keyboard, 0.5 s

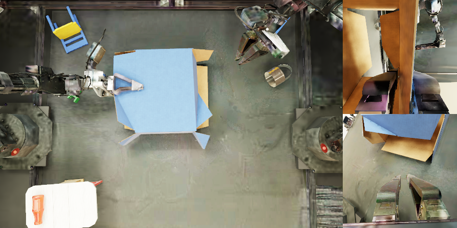R 182 719 223, -54 65 -53, -44 32 84, 9. L -95 705 145, 100 0 1, 0 -100 1, 3. Camera 848, -1 99 10, 100 1 0

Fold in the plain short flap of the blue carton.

R> a39 f26 w41 i13 q2 l5 x9 L> x3
